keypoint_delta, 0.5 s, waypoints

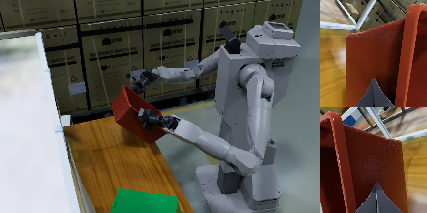R -175 1114 1736, -53 24 -82, -60 57 56, 0. L -123 1119 1520, -82 25 52, 31 -56 77, 0. Base. Camera 1374, 0 56 83, 100 0 0

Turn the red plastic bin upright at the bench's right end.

R473515555495501505496501505 L462513555 B500500500
